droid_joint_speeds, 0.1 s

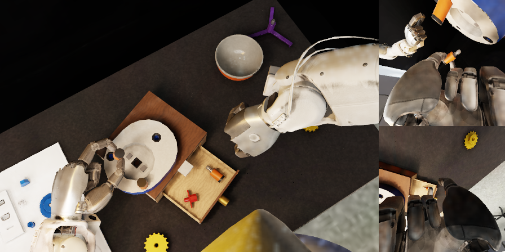R joints 144 -37 -76 117 -135 -20 19, 352 -200 157, 27 -22 -94, -7 -97 21, 27, tips -43 -76 195, -40 -113 198, -22 -78 99, -2 -81 93, 16 -87 81. L joints 73 -56 -16 100 -55 -40 21, 447 69 195, 15 -94 -32, 98 10 17, 18, tips -41 81 188, -40 112 194, -20 79 100, 0 81 94, 18 85 83. Camera 222 31 955, 26 -15 -95, -50 -86 0

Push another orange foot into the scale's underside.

[0.00, 0.00, 0.00, 0.00, 0.00, 0.00, 0.00, 0.72, 0.000, 0.000, 0.000, 0.000, 0.000, 0.000, 0.000, 0.000, 0.000, 0.000, 0.000, 0.000, 0.000, 0.000, 0.000, -0.17, 0.01, 0.14, -0.11, 0.37, 0.03, 0.22, 1.00, 0.000, 0.000, 0.000, 0.000, 0.000, 0.000, 0.000, 0.000, 0.000, 0.000, 0.000, 0.000, 0.000, 0.000, 0.000]
